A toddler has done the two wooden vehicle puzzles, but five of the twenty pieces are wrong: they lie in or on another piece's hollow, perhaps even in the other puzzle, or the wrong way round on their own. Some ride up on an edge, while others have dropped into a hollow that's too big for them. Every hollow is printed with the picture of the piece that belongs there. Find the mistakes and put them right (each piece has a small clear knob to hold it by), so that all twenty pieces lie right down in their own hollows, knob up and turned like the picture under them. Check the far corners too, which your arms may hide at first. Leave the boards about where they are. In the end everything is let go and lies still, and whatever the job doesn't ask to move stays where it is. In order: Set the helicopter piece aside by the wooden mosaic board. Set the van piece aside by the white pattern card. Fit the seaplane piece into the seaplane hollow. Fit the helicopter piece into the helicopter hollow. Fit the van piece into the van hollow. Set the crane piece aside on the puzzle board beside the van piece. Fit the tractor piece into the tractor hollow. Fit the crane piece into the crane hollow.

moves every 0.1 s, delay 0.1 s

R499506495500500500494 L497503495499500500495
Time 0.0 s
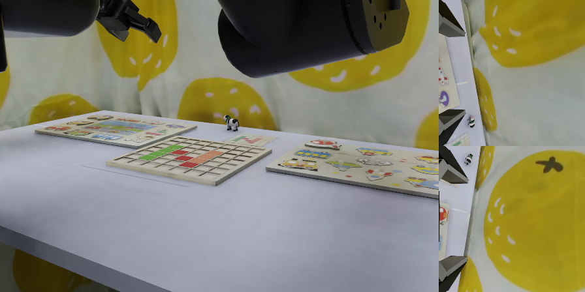C515 R556500451530556577593500463107e516498342 L459506507549560564578503438107e386500419

R498512490500501500494 L493507490499499501495
R497523482499501500480 L488512482498498502483
R496528477499501500483e495493456 L485515477497498502486
R495528477499501501488e496491458 L486514479497498502490e481497482
R495530475498502501481 L484515479497498502483e477495482
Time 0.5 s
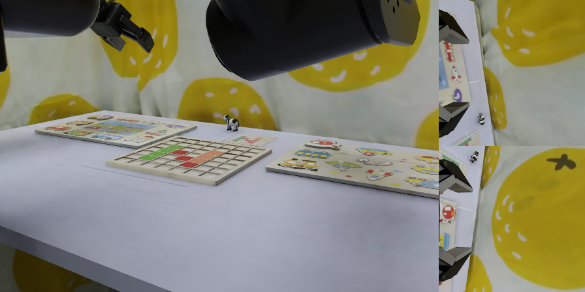C515 R555507444532555577592500462087e513497330 L454510500546563563579503439091e383500412

R495530474498502501483 L481516477497498502485
R494532472497502501488 L481518474497498503489
R494529469495502502484 L482517473496498503483
R492526466493502503486 L482517472495498503485
R494520467493502503490 L482517473495498503489e476488479
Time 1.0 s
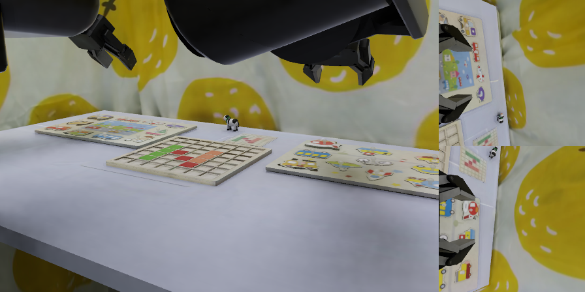C515 R553520431534559573591500458062e508492315 L446518488541568560581503442068e373497400

R494517466492503504486e494489479 L482516473495498503484e474486483
R495514464491503505488e495490482 L479516474495498505486
R496513463490503504492 L481515473494498504490
R498507477494502502500 L489509483496498502500
R497507478495502503489 L488510483496498503487e485490494
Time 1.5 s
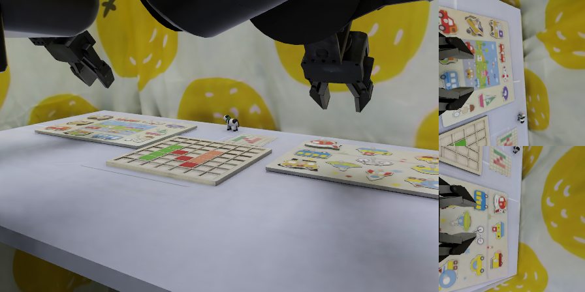C515 R550528415532571563589500454045e504488306 L438526475535575555583502444049e365492390

R495510470492502504489 L485512478495498504487e480486493
R495513464491503505492 L480516475493498505491
R498507478495502503500e501492489 L488510484495499502500
R498506481495502502490e504491489 L490507487497499502488e485489497
R498507478494502502490 L490507486497499502489e481486499
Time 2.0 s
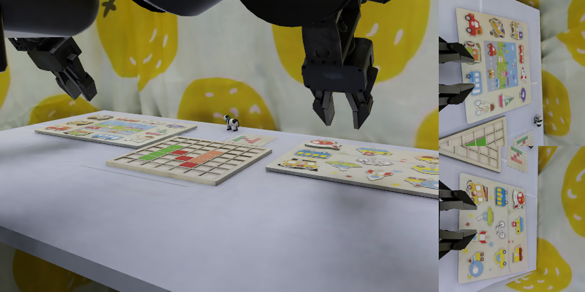C515 R548532403529579554587500452033e501485302 L432531466530581550585502447035e360487386

R497508478494501503493 L489510484496499503492
R498506483496501502500 L491508487497499502500
R499504487497501502500 L494505490497499501500e489491500
R498503490497501502500e508492492 L495503493e488491504
R499502492e511491491 L495504495499500501495
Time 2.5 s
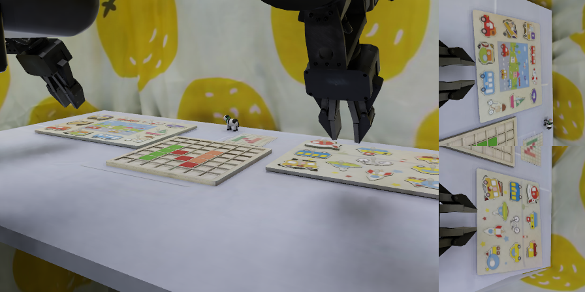C515 R547535395527584547587500450025e501483299 L428534460527584546585501448026e354482385

R501504490497501500500 L496504494498500501495
R498505490497501501500 L497504494
R499503492e506494494 L496503495499499501500e494495501
R499503492498501502500e508491492 L496503495
R500503492 L497503495
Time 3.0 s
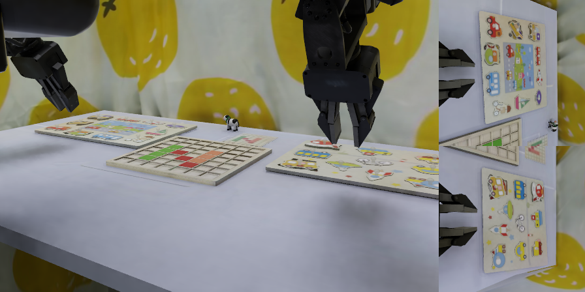C515 R546536391526586544586500449025e503480296 L426535458525586545586501449021e351480384

R502501496 L498502497
hold
hold
hold
L500501502499498501500
L500502504499495501500
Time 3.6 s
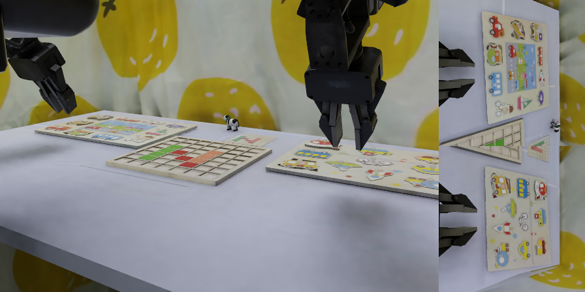C515 R546536390526587543586500449025e505479295 L425536457525586544586502449021e351479384

L501504510500489499500
L500507512500485499500
L501508512500483499500e520513495
L502507513500483499500e517512499
L502509512500483500500
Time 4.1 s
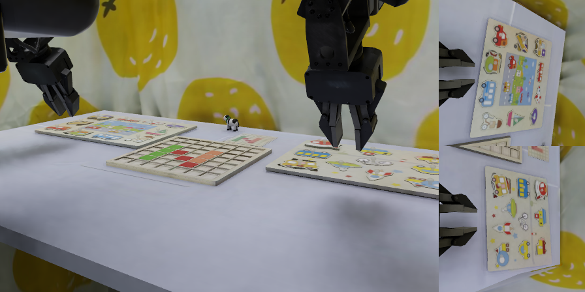C515 R546536390526587542586500449025e505479295 L424538462514586549595502470021e359485381

L503508513500483499500
L503508512500484499500e515510504
L501507511500485500500e507507509
L502506507499490500500
L503504506500492499500
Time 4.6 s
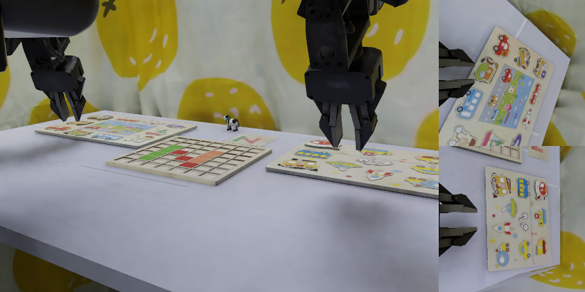C515 R546536390526587542586500449025e505479295 L424542467499586551600503497021e367490381

L501504506500492499500e500503508
L501504506500492500500e496502512
L501504506500493500500
L502503505500494499500
L501503505500494500500e500503509
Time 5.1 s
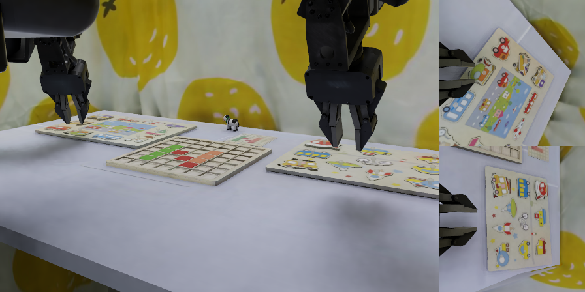C515 R546536390526587542586500449025e505479295 L424544470493586551599502511021e369492384

L500502503500496500500e496501510
L501501501
hold
hold
L500505506
L499508512
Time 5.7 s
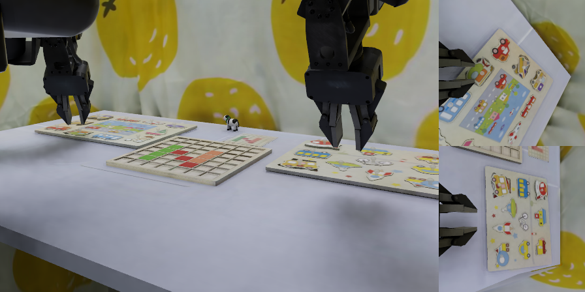C515 R546536390526587542586500449025e505479295 L424545471491586550599501516021e368492386

L499505511
L498504510e493500516
L499506509e491500517
L498506509
L500505507
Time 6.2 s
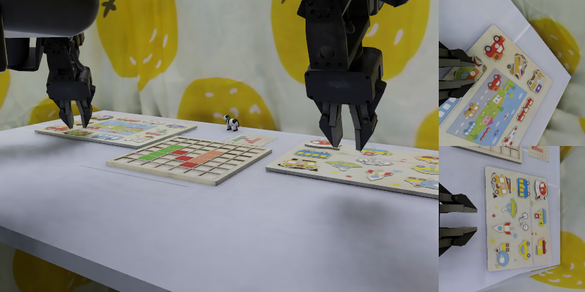C515 R546536390526587542586500449025e505479295 L423548476491586550599502516021e367493392

L500504507
L499503506
L499504506
L499505506e497500510
L499504505e496499510
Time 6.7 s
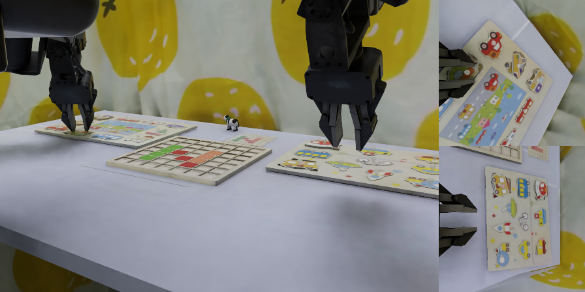C515 R546536390526587542586500449025e505479295 L423550479491586550599501516021e367494394

L500502502500500501478
L501500500499500501478
L501500500500500500488
L500500500500500500494
L500501499500500500494
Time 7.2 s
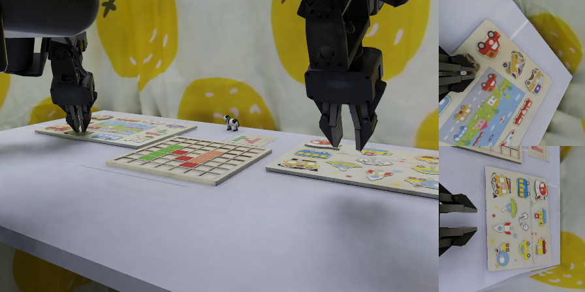C515 R546536390526587542586500449025e505479295 L423551480490586550599502516007e366494396

L500501499500500500494
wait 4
L500498500
L500497500
L500489500
L500482501
L500482502
L500485502
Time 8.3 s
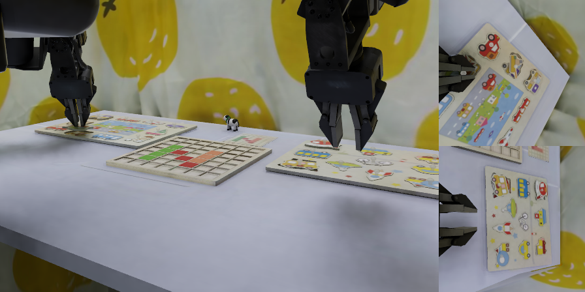C515 R546536390526587542586500449025e505479295 L423547479490586550599502516007e366493396

L500491502
L500495502
L500498502
L500498502
L500498502
L500498502
L500498502
hold
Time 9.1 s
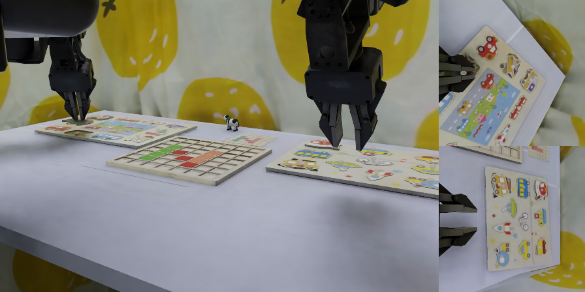C515 R546536390526587542586500449025e505479295 L423544479490586550599502516007e365493397

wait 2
L503499499501503500493e498499501
L514497496503511500493e493497503
L528495488505522500493e488494505
L539494476506531500493e484491506
L544496462505538501493e481489507
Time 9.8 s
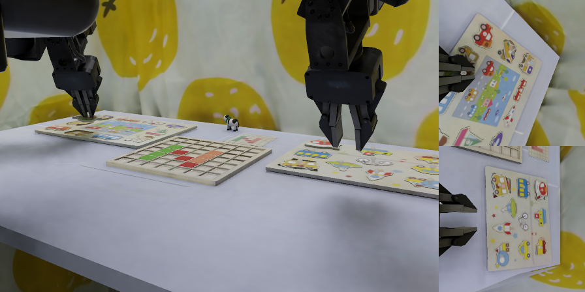C515 R546536390526587542586500449025e505479295 L431541477502583556600501494007e362491399

L543499447503542501493e479487509
L536502435500542502493e478485510
L525505426497541503493e479485510
L514507426495537504493e482485509
L503507433495531504493e485487508
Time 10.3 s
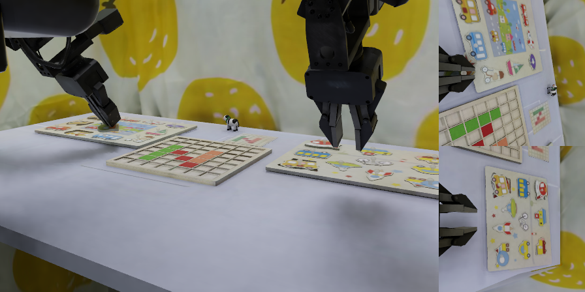C515 R546536390526587542586500449025e505479295 L449542449538582542571504429007e352485403

L498505447495523504493e488489506
L496503466496513503493e493494504
L498501486498505501493e497497501
L499500496
hold
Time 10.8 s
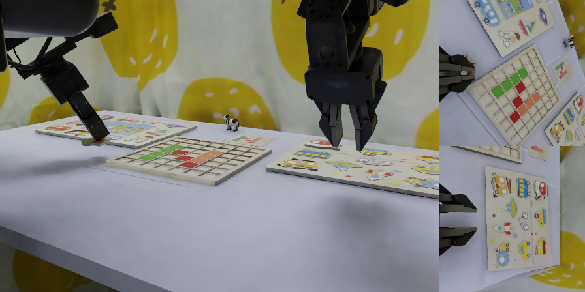C515 R546536390526587542586500449025e505479295 L449543431543586526548502412007e348481406

hold
hold
L500505499
L500509499
L499513499
L499512499
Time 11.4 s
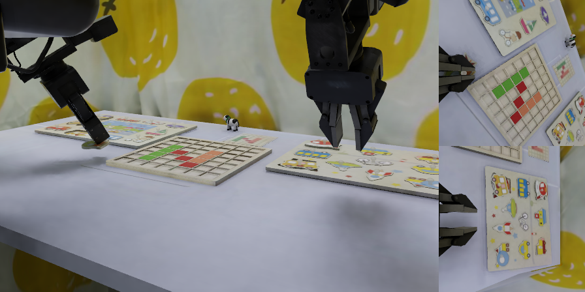C515 R546536390526587542586500449025e505479295 L449545431544586526548502412007e348481406

L500511499
L500509499
L500508500
L499508500
L499508500
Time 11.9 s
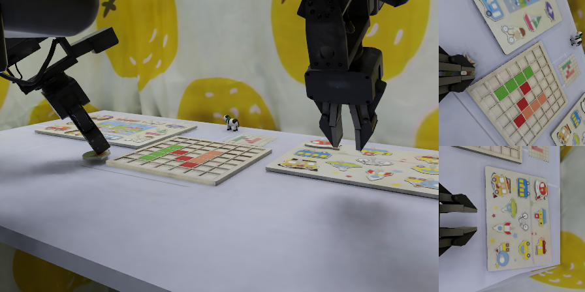C515 R546536390526587542586500449025e505479295 L449550431543586526548502412007e348481407

L500508499
L500505500
L500502499
hold
hold
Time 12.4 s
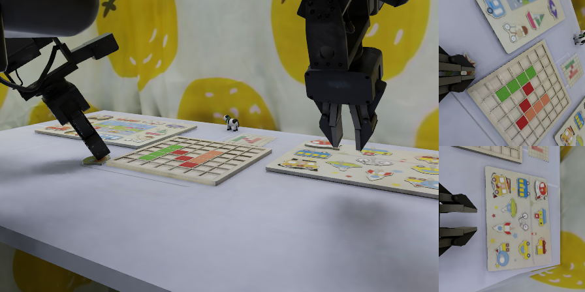C515 R546536390526587542586500449025e505479295 L449552430543586526548502412007e348481407

L500500500500500500515
L500500500500500500515
L500495500500500500512
L500489500
L495482507500497500500
L490478513500493499500
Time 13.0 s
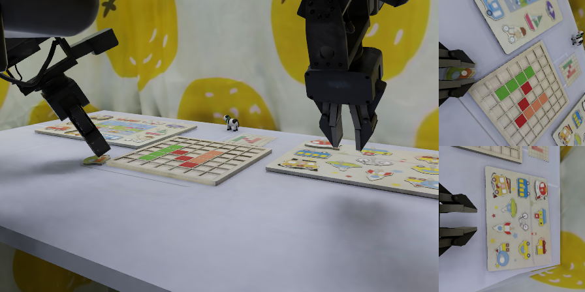C515 R546536390526587542586500449025e505479295 L449549431543587526548502413020e348481406

L483481522501489499500
L478487526500486500500
L480492525500487501500
L480492526500487500500
L478492527500486500500
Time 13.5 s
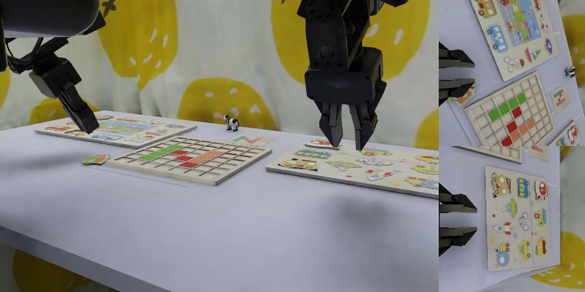C515 R546536390526587542586500449025e505479295 L441541441538586533564501424020e345478400

L478492527501487501500
L481493523501489500500e498497493
L483494520500490500500e498497495
L485496517500491500500
L488497515500493500500
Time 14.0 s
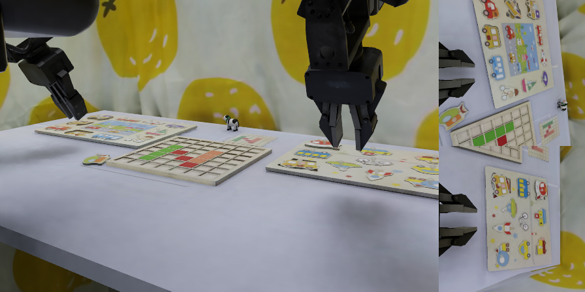C515 R546536390526587542586500449025e505479295 L432538453531586541578501438020e344476395

L490497511500494500500
L493498507500496501500
L494499505500497501500
L495499506500497500500
L495499507500497500500
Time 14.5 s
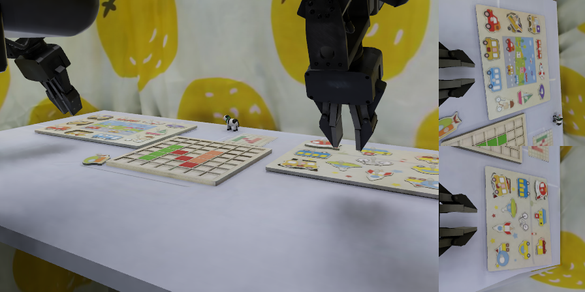C515 R546536390526587542586500449025e505479295 L428536457527586543583502444020e345477394

L495499506500497500500
L495499506500497500500
L495499505500497500500
L497500503
hold
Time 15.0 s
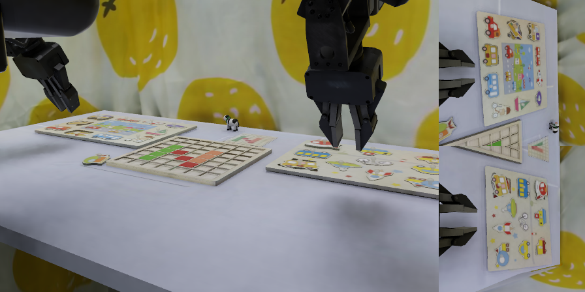C515 R546536390526587542586500449025e505479295 L426536460525586544585502448020e346477393

Le498498503
Le498498503
hold
hold
hold
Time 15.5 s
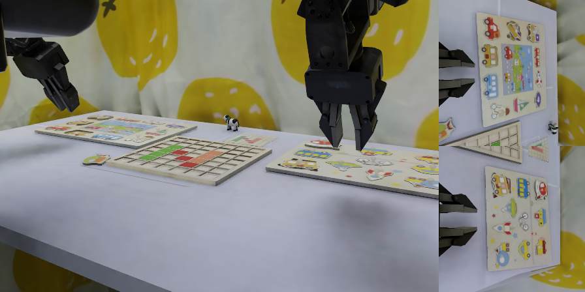C515 R546536390526587542586500449025e506479296 L426536460525586544586502448020e345477393

hold
R497503506501498500500e503502502
R490508521501492500500e511507510
R481513537502485501500e520514520
R476515547502481501500e526518528
R474516545501480500500e527516530
R478513537500482499500e524512527
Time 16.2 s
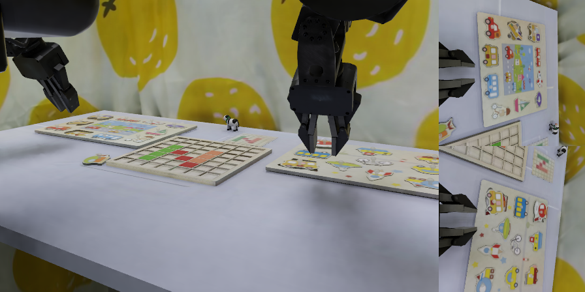C515 R539542403516586548595500467025e512483302 L426536460525586544586502448020e345477393

R485508524499488499500e517508519
R494503511500494499500e508504509
R499500504
hold
R498500501
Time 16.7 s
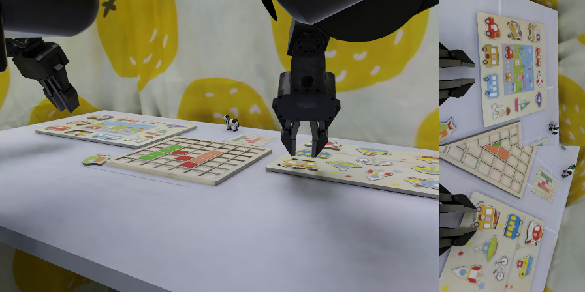C515 R535545411511586549598499481025e518486309 L425536460525586544586502448020e345477393

R498500501
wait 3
R500503506500500501500
R500506512
R500505510
R500504509500500501500
R501505509
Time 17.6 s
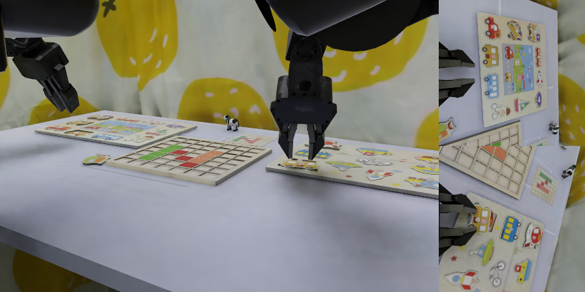C515 R534547414509587549598500482025e519488311 L425536460525586544586502448020e345477393

R501505509
R501505508e509501508
R501504507499500501500e510500507
R502503505
R502503505
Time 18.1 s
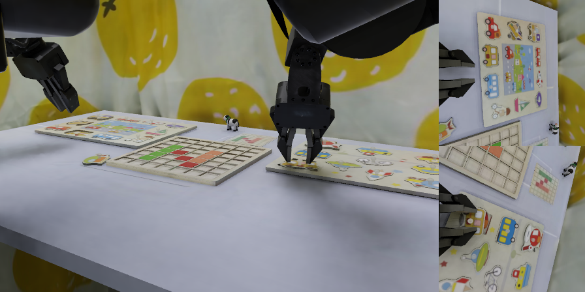C515 R535550418508587548598501482025e521489315 L425536460525586544586502448020e345477393

R501505504
R501503503
R501501502500500500475
R501500501501500500475e505498499
R500500501501500500485e505497499
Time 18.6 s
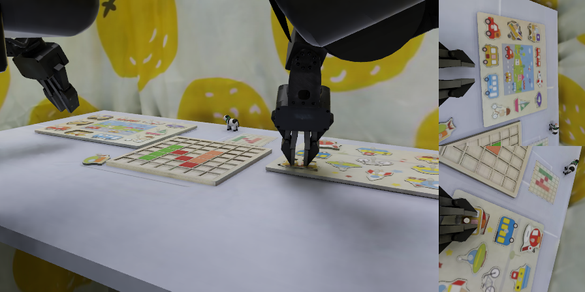C515 R535551419508587548598501482011e522489316 L425536460525586544586502448020e345477393

R500501499500500500494
R500501499499500500493
R500501499499501500494
hold
hold
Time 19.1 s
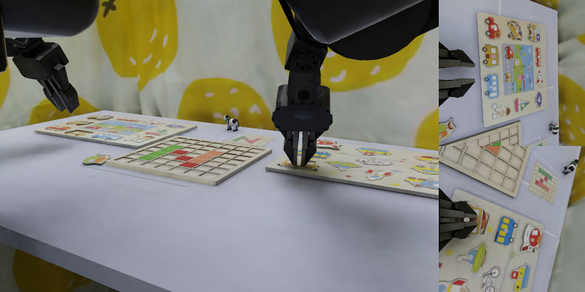C515 R535551419509587548598501481007e523489316 L425536460525586544586502448020e345477393

hold
hold
R501498500
R501497500
R500489502
R499481504
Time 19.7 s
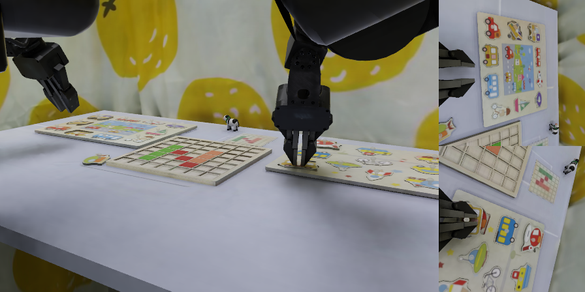C515 R535550418508588547598501481007e522489317 L425536460525586544586502448020e345477393

R492480517e498508516
R486484527502502499493e493514528
R489491522
R486496522501501501493
R484499526500502500493
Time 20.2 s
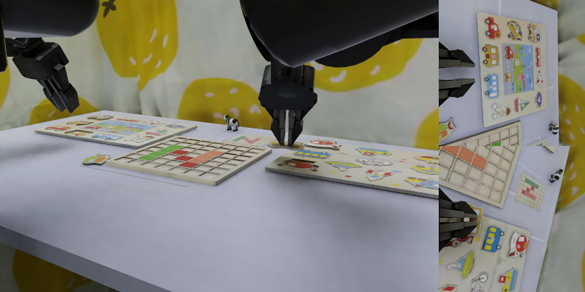C515 R530544426510587548598501479007e519494325 L425536460525586544586502448020e345477393

R478498534501502500493e491511534
R486499522e503503520
R488499522500501500493
R485500526500502500493
R478498534501502501493e491506532
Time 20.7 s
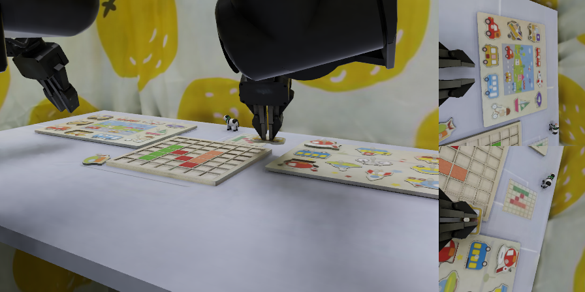C515 R522544438512587547597500476007e515498338 L425536460525586544586502448020e345477393

R486499521e503501518
R487499521500501500493
R485500526500502499493
R478498533e494501530
R486498521501501500493e506498517
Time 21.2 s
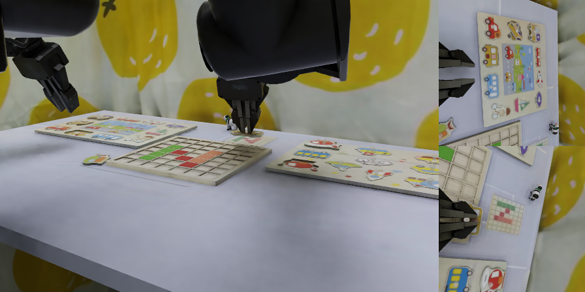C515 R514544451513587547596501472007e511500350 L425536460525586544586502448020e345477393

R488499521500502500493
R485501526
R478498533501502500493e497496530
R487498521e507496518
R488500520500501499493
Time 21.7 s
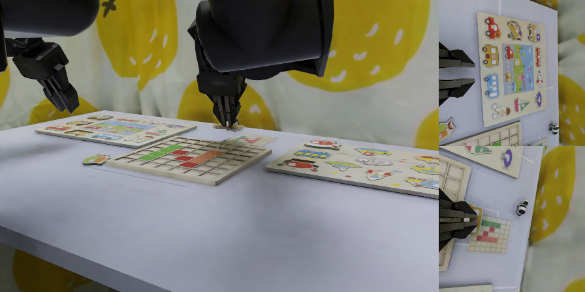C515 R505544463514587547595502469007e510499362 L425536460525586544586502448020e345477393

R486501525
R478498531500502500493
R487498520e506493520
R489502517e513492516
R495507516500501498493
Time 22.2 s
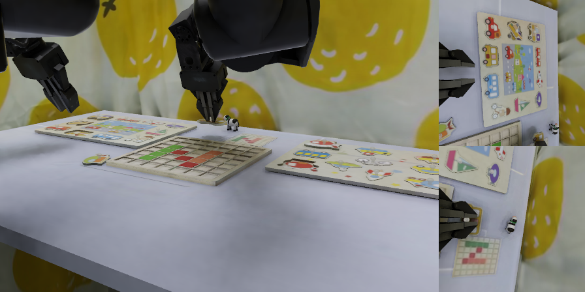C515 R498544474515588546594502466007e509496372 L425536460525586544586502448020e345477393

R491505517
R492503511
R497505506e513495506
R499509502e518494504
R505510500
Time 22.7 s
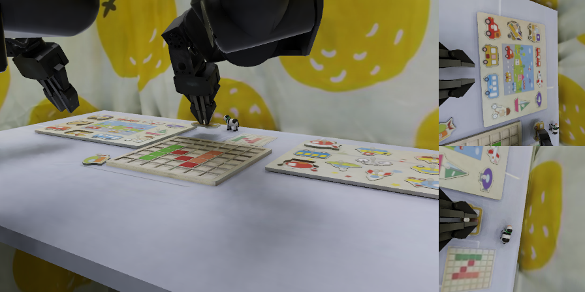C515 R494547479515587546594502465007e511494377 L426536460525586544586502448020e345477393

R501508501
R501507501
R501507501e513495503
R501507501e515494504
R505506500
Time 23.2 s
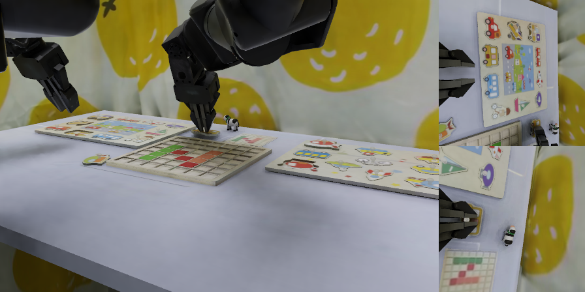C515 R494551479515588546594502465007e515492378 L426536460525586544586502448020e345477393

R502503500
hold
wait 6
R500500500500501500515
R500499500500501500515
R499496500500500500512
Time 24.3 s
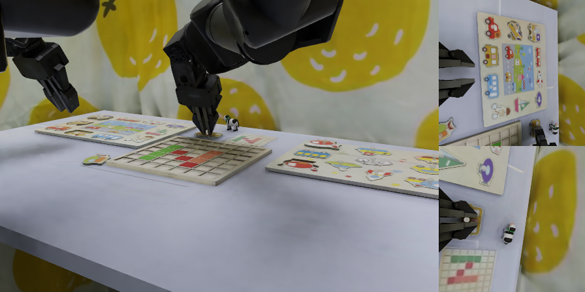C515 R495552479517587546594501465013e517491379 L425536460525586544586502448020e345477393

R498493500e510495503
R499487500e513494504
R502483501
R499485502
R499489501
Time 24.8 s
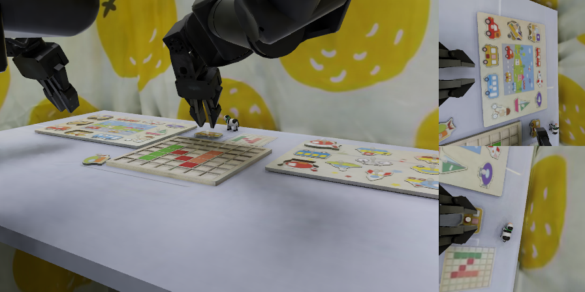C515 R495548479517587546594500465020e521490380 L425536460525586544586502448020e345477393

R500493501
R500496501e506496502
R501498501e506497502
hold
hold
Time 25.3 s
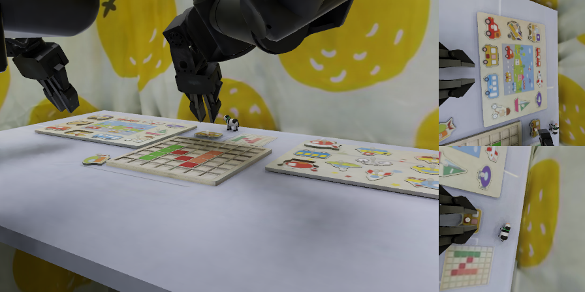C515 R495545479516587546594501465020e522489380 L425536460525586544586502448020e345477393

hold
Re500500499
R501499501502499501500e501501497
R504499504503498501500e502502495
R507500504504497501500e503503492
R509500504506496502500e504503490
R511500504506496502500e505504487
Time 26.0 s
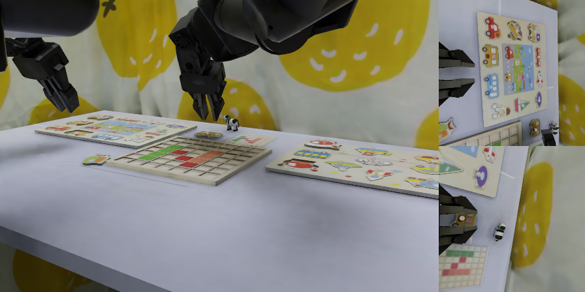C515 R497545481514585551595503469020e523489378 L426536460525586544586502448020e345477393

R514500503506495502500e506504486
R516500502507493501500e506504484
R521501499507493500500e507504481
R522501496506492501500e507504480
R524501493505492500500e508503480
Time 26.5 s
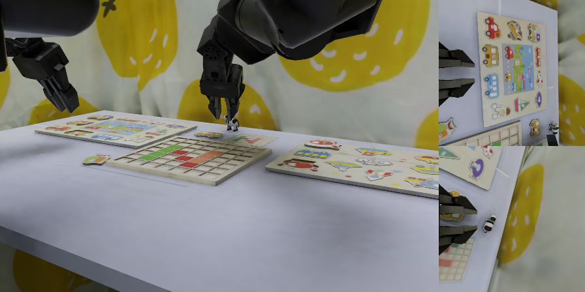C515 R505544483505578563598508482020e526491371 L426536460525586544586502448020e345477393

R528502489503492499500e508502479
R528503486502491498500e508502479
R531502482501492498500e508501477
R532503478500492498500e508501477
R535504474498492498500e508500477
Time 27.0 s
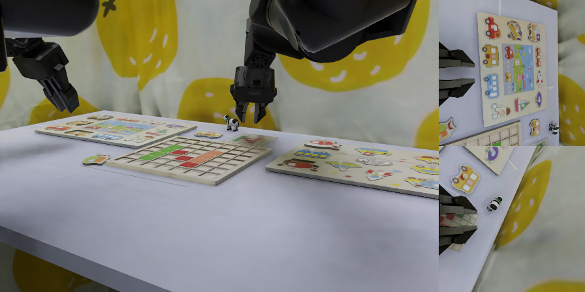C515 R520545477497574567600505499020e531492361 L426536460525586544586502448020e345477393

R535504471497493498500e507499477
R535503469496495498500e507498478
R534502467495495498500e507498479
R533501467494496497500e506497480
R531499468494497498500e506497482
